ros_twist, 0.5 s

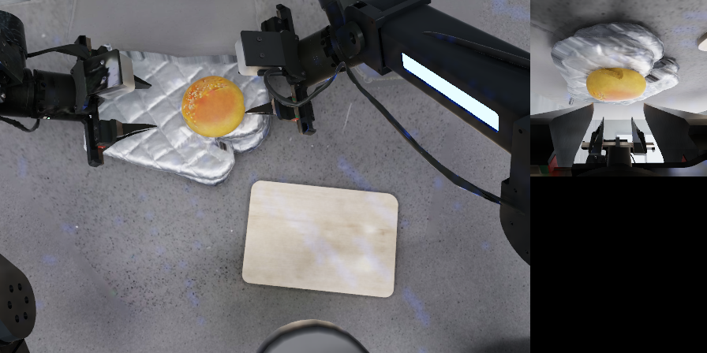R 475 -25 99, 6 76 -64, -100 9 1, 57. L 489 122 97, -7 -76 -65, 100 -8 -1, 57. Camera 240 16 723, 18 -5 -98, -25 -97 0

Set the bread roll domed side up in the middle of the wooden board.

right_twist: {linear: {x: 0.000, y: -0.010, z: -0.082}, angular: {x: 0.00, y: 0.00, z: 0.00}}
right_gripper: {position: 0.056}
left_twist: {linear: {x: -0.005, y: -0.052, z: -0.077}, angular: {x: 0.00, y: 0.00, z: 0.00}}
left_gripper: {position: 0.056}
